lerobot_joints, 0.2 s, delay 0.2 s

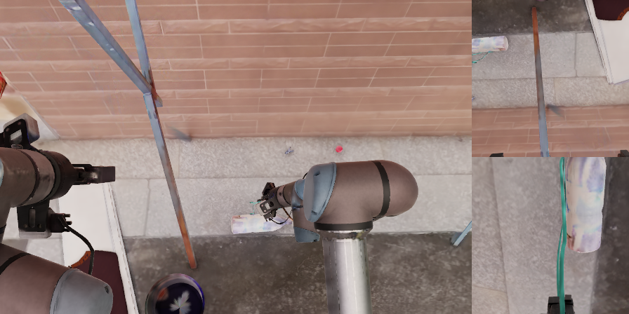R joints 94 -25 107 -187 -66 274, 585 -20 370, 22 42 -88, -97 -2 -25, 5. L joints 73 -126 112 -103 -83 -15, 376 361 1038, 48 -1 -88, 1 100 -1, 88. Camera 82 73 1631, 49 0 -87, 1 -100 0
{"right_j1.pos": 94.4, "right_j2.pos": -25.2, "right_j3.pos": 106.5, "right_j4.pos": -187.1, "right_j5.pos": -66.4, "right_j6.pos": 273.8, "right_grip.pos": 5, "left_j1.pos": 72.5, "left_j2.pos": -125.8, "left_j3.pos": 112.2, "left_j4.pos": -103.4, "left_j5.pos": -82.6, "left_j6.pos": -14.6, "left_grip.pos": 100}

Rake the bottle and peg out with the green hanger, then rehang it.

{"right_j1.pos": 94.5, "right_j2.pos": -25.7, "right_j3.pos": 123.2, "right_j4.pos": -203.3, "right_j5.pos": -66.4, "right_j6.pos": 273.8, "right_grip.pos": 0, "left_j1.pos": 72.5, "left_j2.pos": -125.8, "left_j3.pos": 112.2, "left_j4.pos": -103.4, "left_j5.pos": -82.6, "left_j6.pos": -14.6, "left_grip.pos": 100}
